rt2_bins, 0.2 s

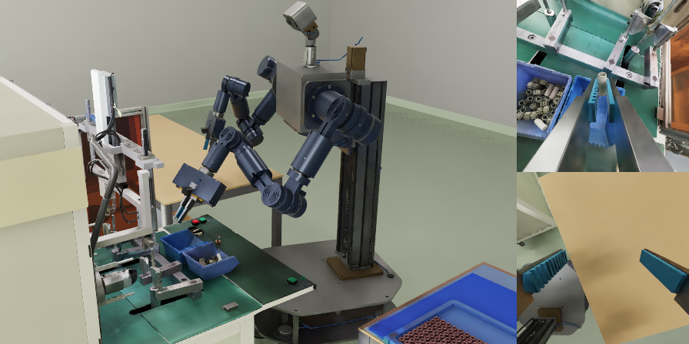R 379 -423 120, 30 2 -95, 0 -100 -2, 92. L 601 305 144, 60 28 -75, 60 -77 20, 10. Base. Camera 794 2011 917, -24 -91 -34, -97 26 0

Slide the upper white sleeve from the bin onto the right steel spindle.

0 128 128 128 128 128 128 1 145 123 135 145 104 120 242 128 128 128
